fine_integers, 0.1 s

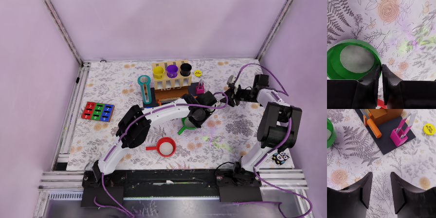R 381 -273 122, 42 79 -44, 90 -41 14, 35. L 249 -141 74, 19 -36 -91, -77 -63 8, 4. Camera -180 15 967, 50 2 -86, 0 -100 -2
38106,-27298,12154,-18999,-13508,-12998,3461,24943,-14134,7352,25853,-12033,4886,380

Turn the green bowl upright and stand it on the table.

37981,-27100,12201,-18906,-13323,-12957,3428,24868,-14536,6041,25833,-12354,5011,0
